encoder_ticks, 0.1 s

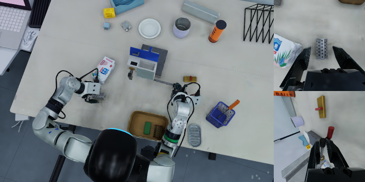R joints -28 -3 -13 -13 104 7 -77, 366 -137 75, 73 18 -66, -67 1 -74, 16. L joints -20 67 -17 -1 -16 14 -70, 249 189 32, 12 -56 -82, -99 -17 -2, 57. Camera -1 -63 1130, 27 8 -96, 26 -96 0
1724,2013,1896,1901,3235,2127,1172,16,1823,2814,1850,2036,1867,2209,1251,57

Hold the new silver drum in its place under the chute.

1724,2013,1896,1901,3235,2127,1172,10,1823,2798,1837,2048,1881,2198,1263,58
